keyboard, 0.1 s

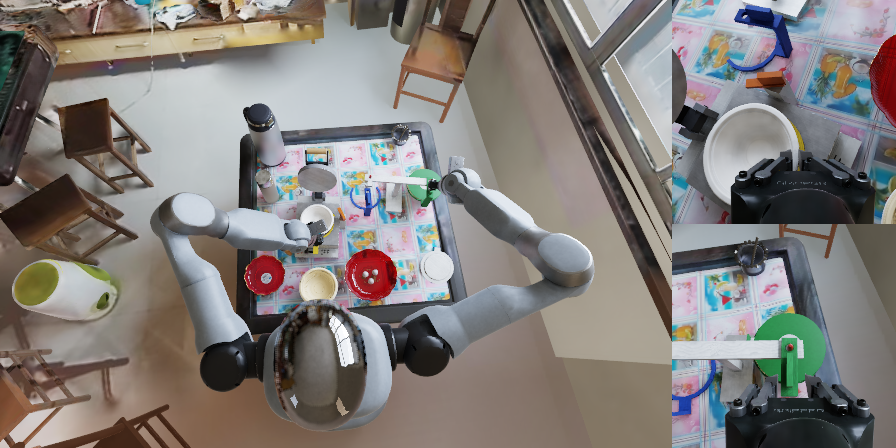R 374 1128 562, 3 90 43, 100 1 -10, 32. L -59 1235 411, 26 90 34, 40 22 -89, 9. Camera 1361, 0 94 34, 100 0 0

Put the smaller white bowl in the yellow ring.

L> d1 f7 x9
